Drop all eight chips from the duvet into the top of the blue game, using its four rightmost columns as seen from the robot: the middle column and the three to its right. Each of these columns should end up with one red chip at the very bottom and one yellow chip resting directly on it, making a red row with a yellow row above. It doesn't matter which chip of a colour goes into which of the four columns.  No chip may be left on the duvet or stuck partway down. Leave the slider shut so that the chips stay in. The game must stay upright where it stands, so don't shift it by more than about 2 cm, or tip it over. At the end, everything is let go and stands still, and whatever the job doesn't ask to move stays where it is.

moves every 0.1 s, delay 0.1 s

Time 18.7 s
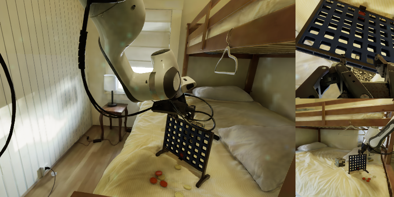C516 R546574403541586530419519555052e456466305

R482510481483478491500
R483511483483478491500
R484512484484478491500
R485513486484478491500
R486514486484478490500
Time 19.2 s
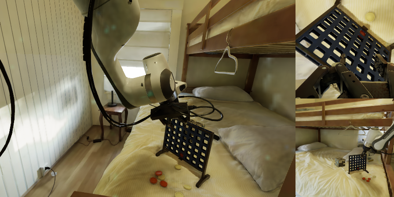C516 R540579397542588524411535528052e454464303

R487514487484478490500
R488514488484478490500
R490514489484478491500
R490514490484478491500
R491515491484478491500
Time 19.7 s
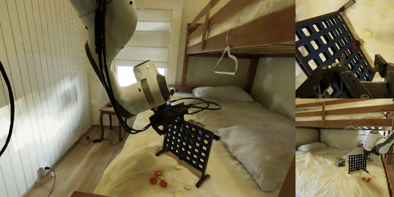C516 R535586392545588518412547490052e453464303

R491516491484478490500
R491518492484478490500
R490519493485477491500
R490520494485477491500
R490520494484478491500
